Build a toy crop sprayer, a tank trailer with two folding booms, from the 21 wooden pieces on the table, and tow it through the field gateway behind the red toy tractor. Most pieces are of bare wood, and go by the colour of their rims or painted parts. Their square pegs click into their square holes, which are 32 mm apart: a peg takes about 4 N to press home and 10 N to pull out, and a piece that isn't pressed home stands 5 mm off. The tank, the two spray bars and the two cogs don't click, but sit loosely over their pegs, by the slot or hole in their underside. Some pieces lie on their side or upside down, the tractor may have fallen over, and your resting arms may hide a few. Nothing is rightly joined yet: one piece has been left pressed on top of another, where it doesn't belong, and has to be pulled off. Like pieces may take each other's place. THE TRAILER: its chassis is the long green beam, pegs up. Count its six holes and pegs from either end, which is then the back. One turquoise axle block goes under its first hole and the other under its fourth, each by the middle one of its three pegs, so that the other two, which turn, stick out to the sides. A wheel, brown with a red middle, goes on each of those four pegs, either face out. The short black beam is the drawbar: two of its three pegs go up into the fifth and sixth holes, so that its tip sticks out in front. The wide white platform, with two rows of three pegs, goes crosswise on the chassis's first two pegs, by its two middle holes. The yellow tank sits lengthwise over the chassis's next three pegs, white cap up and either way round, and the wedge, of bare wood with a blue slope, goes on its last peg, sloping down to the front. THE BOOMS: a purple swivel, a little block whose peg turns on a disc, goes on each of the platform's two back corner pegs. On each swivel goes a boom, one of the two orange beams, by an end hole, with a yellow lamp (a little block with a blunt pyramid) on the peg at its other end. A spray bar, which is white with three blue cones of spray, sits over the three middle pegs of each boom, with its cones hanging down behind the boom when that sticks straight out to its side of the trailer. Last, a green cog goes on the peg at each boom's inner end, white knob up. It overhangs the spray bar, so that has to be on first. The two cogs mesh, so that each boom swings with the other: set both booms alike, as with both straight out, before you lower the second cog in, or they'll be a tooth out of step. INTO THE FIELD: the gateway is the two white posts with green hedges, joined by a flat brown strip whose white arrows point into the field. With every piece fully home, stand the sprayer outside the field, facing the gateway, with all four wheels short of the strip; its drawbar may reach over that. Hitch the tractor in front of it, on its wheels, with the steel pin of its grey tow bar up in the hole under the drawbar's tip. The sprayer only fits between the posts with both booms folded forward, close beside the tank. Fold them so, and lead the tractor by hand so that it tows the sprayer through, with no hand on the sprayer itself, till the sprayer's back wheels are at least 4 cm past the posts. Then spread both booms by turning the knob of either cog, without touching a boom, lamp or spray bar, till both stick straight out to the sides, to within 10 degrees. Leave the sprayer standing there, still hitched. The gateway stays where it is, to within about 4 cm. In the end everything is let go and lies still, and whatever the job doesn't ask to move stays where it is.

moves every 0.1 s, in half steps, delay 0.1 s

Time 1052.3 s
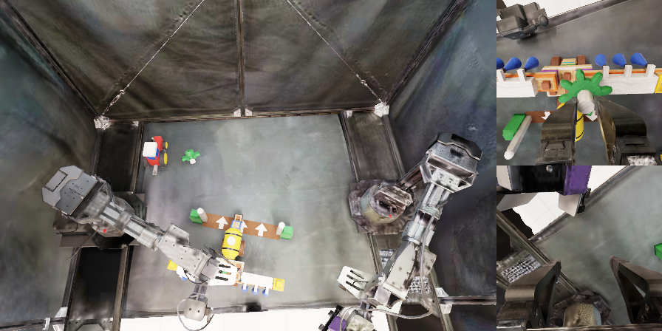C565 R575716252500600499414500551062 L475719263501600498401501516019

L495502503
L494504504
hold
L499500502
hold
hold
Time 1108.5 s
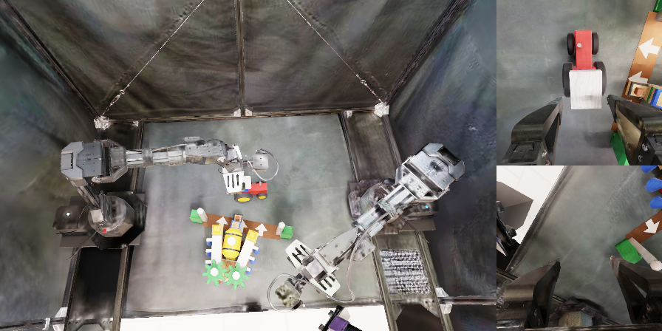C565 R540716266501600500436501577063 L493727335524597502510499401057

R386498606499534502500 L409466618498454508500
R392498612499534502500 L397476616497452510500
R402498620499532502500 L387482602496452511500
R409500626499532502500 L379484593494452511500
R418498631499532504500 L372486583494450511500
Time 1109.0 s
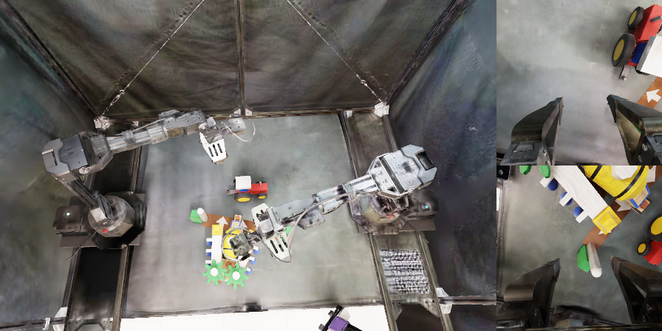C565 R517717289501600500458501591063 L473721358516598506542499409057

R426500636499532502500 L368484577494450511500
R437502642499532502500 L363484565492450512500
R445504644499530502500 L359486557492448512500
R458502638499528504500 L362488544492448512500
R466498630499526504500 L368488531491452510500
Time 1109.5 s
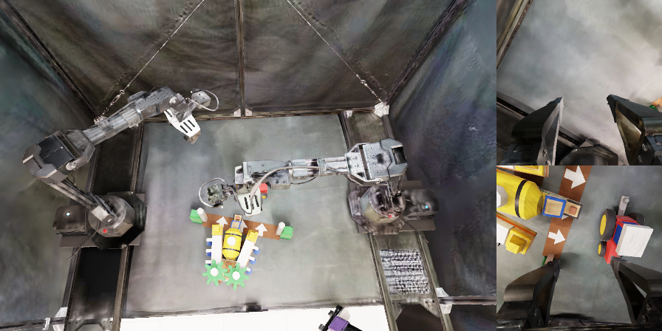C565 R502719318501600499481501598063 L445718374506600505573499431057

R476496599499518504500 L397492519493462508500
R485496571499512502500 L424494509494472506500
R491492535499506502500 L460498502496486505500
R494490513 L480500498497494503500
R495488503 L490500497
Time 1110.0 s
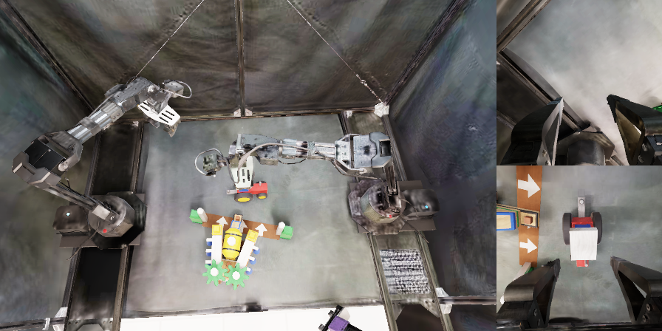C565 R499721336501600499493501600063 L428716378501600502586500448057

R496490501 L492502498
R495488503 L492502499
R495490503 L494500500
R496492501 L496502499
R497494501 L496502499
